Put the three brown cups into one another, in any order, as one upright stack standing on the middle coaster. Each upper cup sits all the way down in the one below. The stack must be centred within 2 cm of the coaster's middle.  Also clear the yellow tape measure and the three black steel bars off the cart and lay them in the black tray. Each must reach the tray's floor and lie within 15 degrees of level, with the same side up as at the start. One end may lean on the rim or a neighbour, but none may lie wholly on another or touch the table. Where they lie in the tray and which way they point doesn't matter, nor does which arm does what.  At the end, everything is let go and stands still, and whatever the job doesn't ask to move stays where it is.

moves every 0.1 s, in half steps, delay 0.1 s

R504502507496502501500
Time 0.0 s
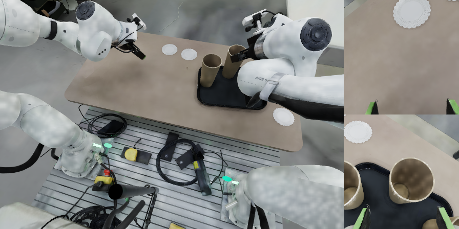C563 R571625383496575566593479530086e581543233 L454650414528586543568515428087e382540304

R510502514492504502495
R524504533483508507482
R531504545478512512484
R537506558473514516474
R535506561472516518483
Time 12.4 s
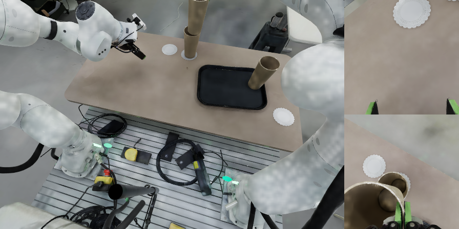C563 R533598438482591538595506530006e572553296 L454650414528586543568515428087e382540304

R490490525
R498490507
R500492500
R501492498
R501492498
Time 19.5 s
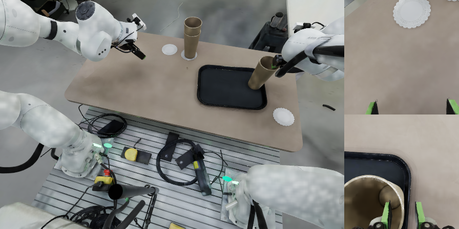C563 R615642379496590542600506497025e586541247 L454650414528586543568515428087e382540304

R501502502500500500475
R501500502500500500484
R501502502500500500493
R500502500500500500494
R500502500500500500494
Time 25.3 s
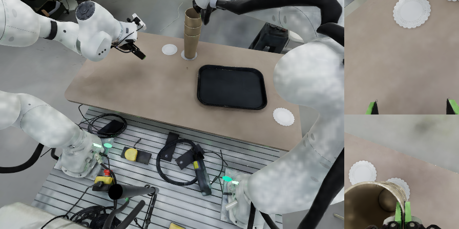C563 R532619439489591541599506514006e572555298 L454650414528586543568515428087e382540304

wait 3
R501502502500500500520
R501500502500500500520
R500500500500500500519
R500496500501498502510
R499486498
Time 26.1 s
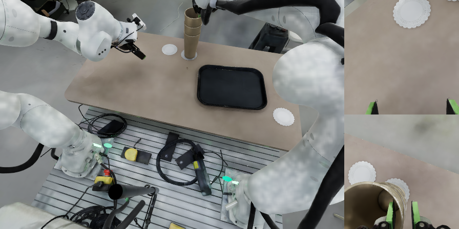C563 R532619440489591541599506514025e572555299 L454650414528586543568515428087e382540304

R502474499
R499448496
R498432492499498498500
R491450474498486499500
R488478458496476499500
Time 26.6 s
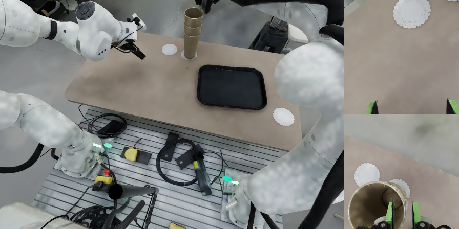C563 R532608439488591541599505516026e572554297 L454650414528586543568515428087e382540304

R479520431494462500507
R476538411493450498507
R469552392493442496510
R470554392495438495506
R469556388493436496510
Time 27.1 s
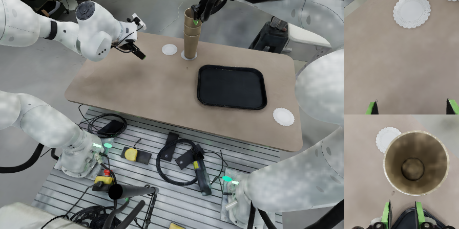C563 R525615419477593527583504556036e574548286 L454650414528586543568515428087e382540304

R469554388495438495505
R470552390496438493509
R469552388496438493505
R469554388496438493511
R470554390498438492506
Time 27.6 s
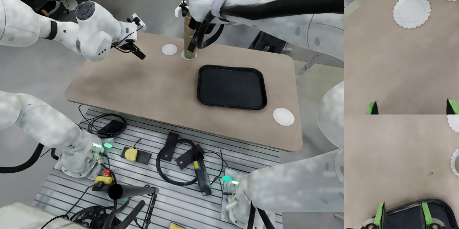C563 R516630390473596507537504593049e574544274 L454650414528586543568515428087e382540304

R470554390500438492511
R470554390502436491505
R472554391504438491509
R472554390504438491505
R470554392506438492511
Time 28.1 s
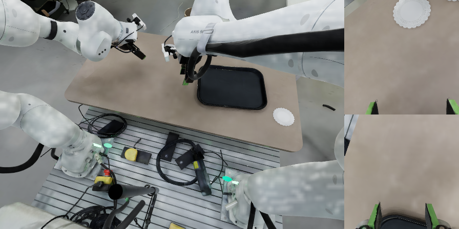C563 R507644361482598493477503597063e573542264 L454650414528586543568515428087e382540304

R471554394506438492506
R473556395507438494510
R473556393507438494505
R475560399509442495509
R475566401509444495505
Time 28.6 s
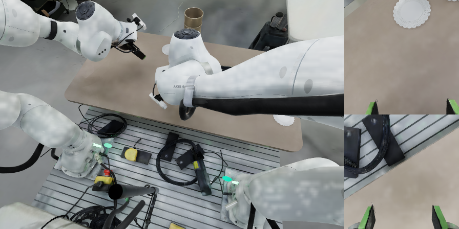C563 R499659332493599490427501568077e571541256 L454650414528586543568515428087e382540304

R478582411508452498507
R478590421506460498500
R482602441506472498505
R484604450504480499500
R492590469502490499500
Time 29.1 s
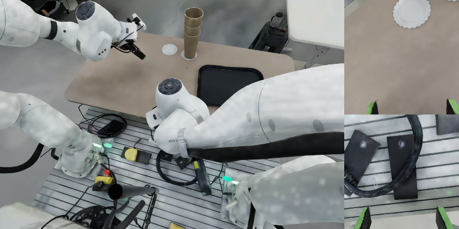C563 R493684309498600494406500534086e567543260 L454650414528586543568515428087e382540304

R492576479
R496546493
R498530494
R500510500
hold
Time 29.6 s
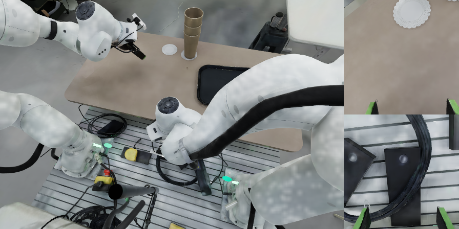C563 R492696306499600494406500534086e561546272 L454650414528586543568515428087e382540304

hold
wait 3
R501514502504498499500
R501526504506496498500
R499552504508496498500
R500566506508496498500
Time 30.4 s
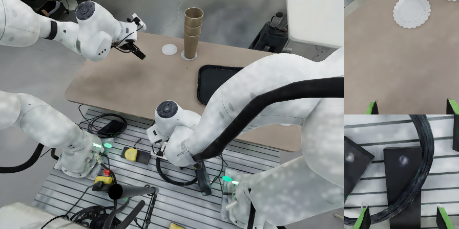C563 R492700307500600497405500532086e559547275 L454650414528586543568515428087e382540304

R497564505
R497550505
R497528505
R498518501
R498508501500500500460
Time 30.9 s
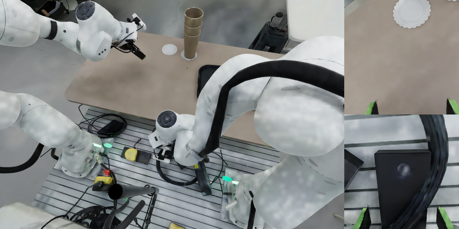C563 R492713307500600500405500530086e551554285 L454650414528586543568515428087e382540304

R499504502500500500460
R499502502500500500460
R501500502500500500460
R498500501501500502460
R498500501501500502460
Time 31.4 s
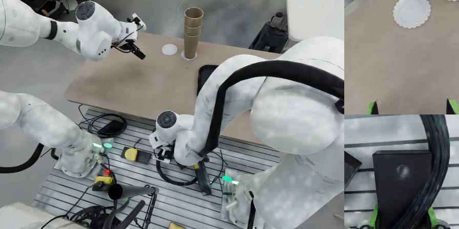C563 R492714307500600500405500530059e550554286 L454650414528586543568515428087e382540304

R500500500500500500460
R500500500500500500460
hold
R500486500
R499472498
R496452486500510500490
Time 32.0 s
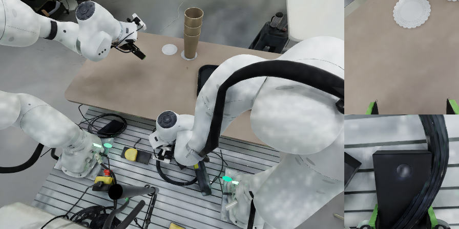C563 R491712307500600500405500530059e552553283 L454650414528586543568515428087e382540304

R493442475500520500490
R495434458500520500490
R502430454500518500490
R522406461502508499490
R535386470500496500490
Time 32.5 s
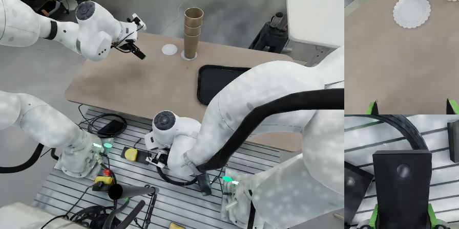C563 R491695298500600500410500544059e563546265 L454650414528586543568515428087e382540304

R552376486500500500490
R557380495500506500490
R570402522500522500490
R580414542498538501490
R587440567498554501490
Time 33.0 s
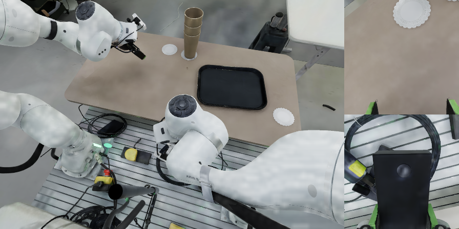C563 R505669299500600500416499554059e582543233 L454650414528586543568515428087e382540304

R584456579499562498490
R580480586499564498490
R573488586499566498490
R569492587500566500490
R570492589502566499490
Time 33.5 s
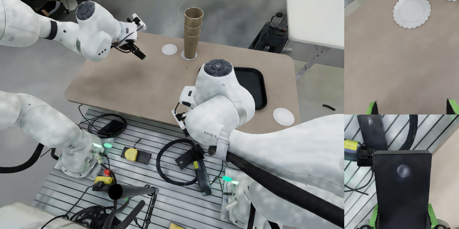C563 R528662322500600499468500595059e581545229 L454650414528586543568515428087e382540304

R570490591502566499490
R570490589499566498490
R568492589499566498490
R570492591499566498490
R572492588500566500490
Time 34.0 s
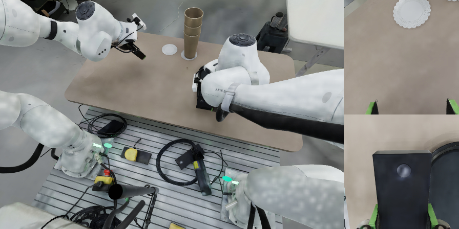C563 R546661343500600500525500597059e575542240 L454650414528586543568515428087e382540304

R570490589500564500490
R570490589499564498490
R570492589499566498490
R569494585499564498490
R568496583499562498490
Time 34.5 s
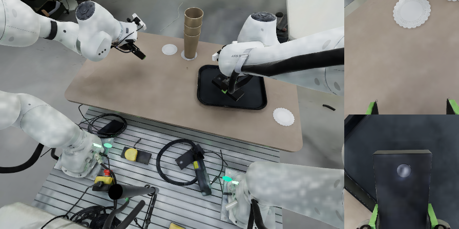C563 R565660365499600500577501563059e576541259 L454650414528586543568515428087e382540304

R554504568499550498490
R542508557500540500490
R523514531500524500490
R511512518501510498490
R502504506
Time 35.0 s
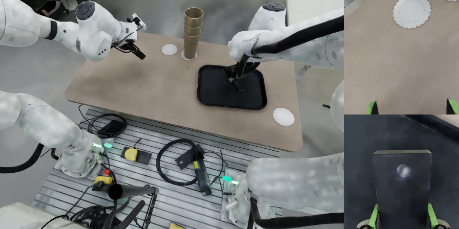C563 R577664379500600499595500530059e581543273 L454650414528586543568515428087e382540304

R501496504
R501492502
R501492502
R501494502
R502496499
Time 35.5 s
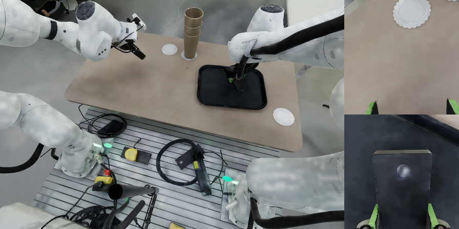C563 R577664380500600500595500530059e581543274 L454650414528586543568515428087e382540304

hold
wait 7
R500510500
R500520500
R501534502
R499540504
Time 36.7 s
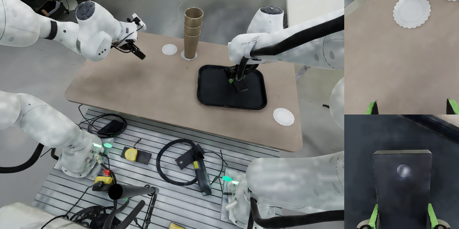C563 R577666379500600500595500530059e581544275 L454650414528586543568515428087e382540304

R499534504
R501526502
R501516502
R501514502
R501508502
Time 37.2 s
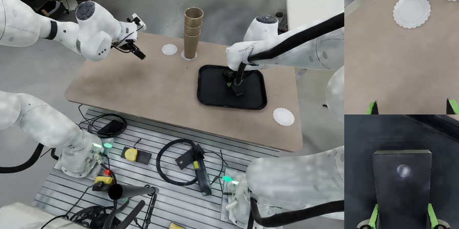C563 R577673379500600500595500530059e582545279 L454650414528586543568515428087e382540304

R501504502
hold
hold
R501500502500500500514
R501500502500500500512
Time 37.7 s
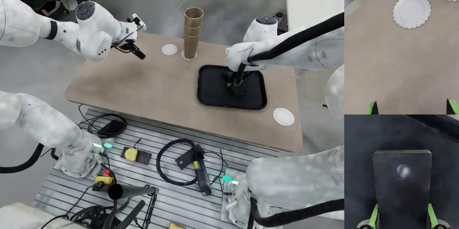C563 R577674379500600500595500530059e582545279 L454650414528586543568515428087e382540304

R499500502500500500512
R499502498498500501506
R499492496
R500480500
R497448497
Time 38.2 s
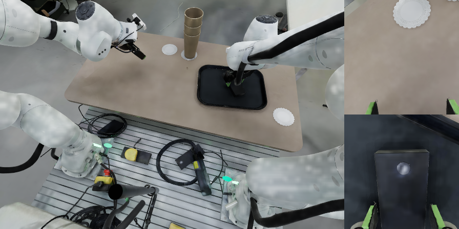C563 R577672380501600500595500530071e582545278 L454650414528586543568515428087e382540304

R495428491501498502500
R481438474501486502500
R466464458498476501500
R444498432498462501500
R432506417498450501500
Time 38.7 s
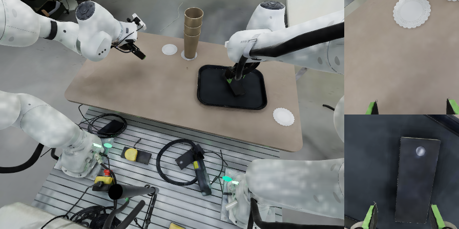C563 R570660372501600499588500547071e578542264 L454650414528586543568515428087e382540304

R424512403500446500500
R424512403500446500500
R426512402501444502500
R424512405501444502500
R424512405500444500500
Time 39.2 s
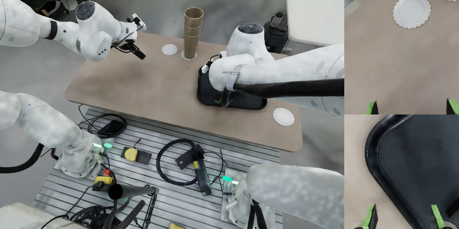C563 R552662350501600499557500582071e574541247 L454650414528586543568515428087e382540304

R424512403500444500500
R424512405500446500500
R426512404500446500500
R426518404500446500500
R428522404500446500500
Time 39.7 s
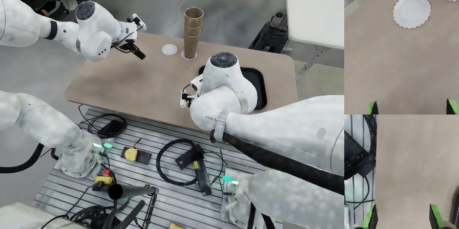C563 R531665324503600500507500600071e578544232 L454650414528586543568515428087e382540304

R431532407500448500505
R431540407500450500505
R436554412500456500500
R439564415500460500500
R451576426500468500500
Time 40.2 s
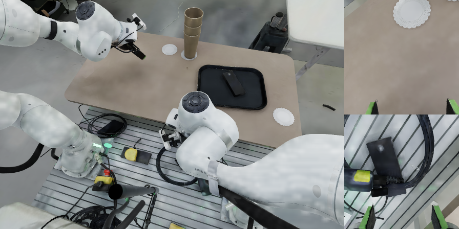C563 R513675300504600502460500592076e581544231 L454650414528586543568515428087e382540304

R459584434498476501500
R475578453498486501500
R483568469501494502500
R492544488
R497530490
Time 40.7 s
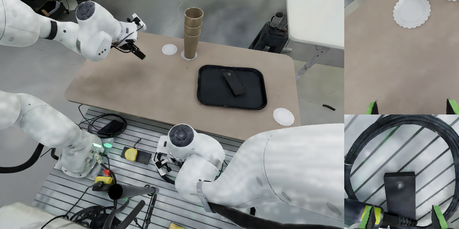C563 R505695286502600502446500584076e570542246 L454650414528586543568515428087e382540304

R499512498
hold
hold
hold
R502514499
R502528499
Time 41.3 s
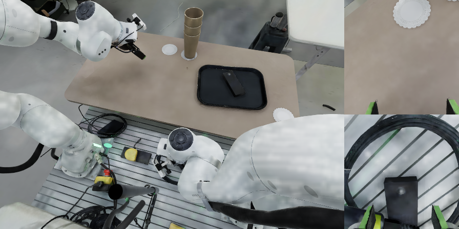C563 R505696285503600502446500584076e567542252 L454650414528586543568515428087e382540304

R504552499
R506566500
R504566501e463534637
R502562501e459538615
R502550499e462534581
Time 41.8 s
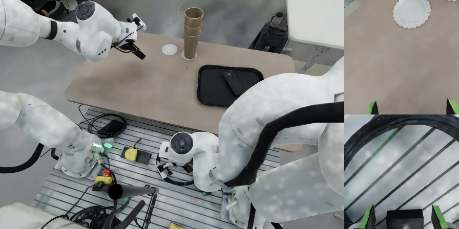C563 R506708285502600502446500584076e560546271 L454650414528586543568515428087e382540304

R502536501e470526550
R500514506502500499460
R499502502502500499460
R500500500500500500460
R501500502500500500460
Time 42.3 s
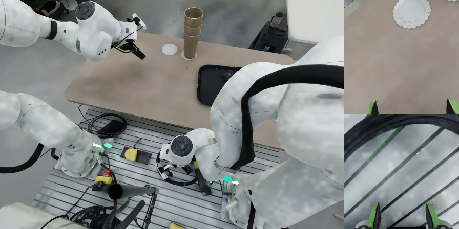C563 R506713285503600502446500584058e555550280 L454650414528586543568515428087e382540304

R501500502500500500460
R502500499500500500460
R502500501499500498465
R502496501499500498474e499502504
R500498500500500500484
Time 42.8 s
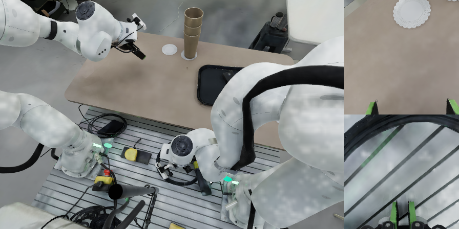C563 R506713285503600502446500584011e556550280 L454650414528586543568515428087e382540304

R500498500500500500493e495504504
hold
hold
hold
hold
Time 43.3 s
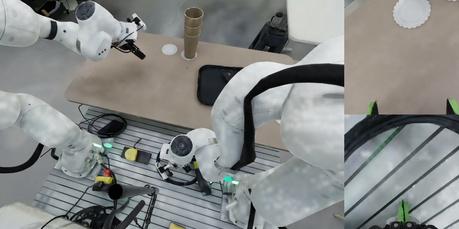C563 R506713285503600502446500584000e557549280 L454650414528586543568515428087e382540304

R500486500500500500514
R500474500500500500512
R502440499500500500540
R501418498500500500537
R503406497499500498540e555468286
